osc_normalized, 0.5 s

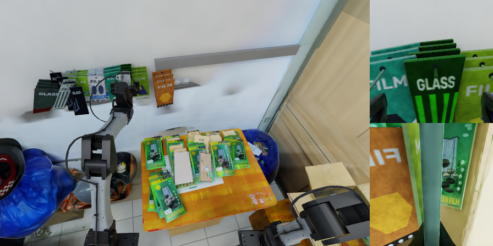R 50 -681 65, 6 -67 -74, 8 -74 67, 8. L 683 317 278, 98 21 -2, 21 -97 -9, 88. Camera -84 39 869, 63 -3 -77, -2 -100 2

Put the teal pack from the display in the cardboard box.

[0.000, 0.002, -0.080, 0.000, 0.000, 0.000, 0.96, 0.078, 0.020, 0.001, 0.000, 0.000, 0.000, -0.77]
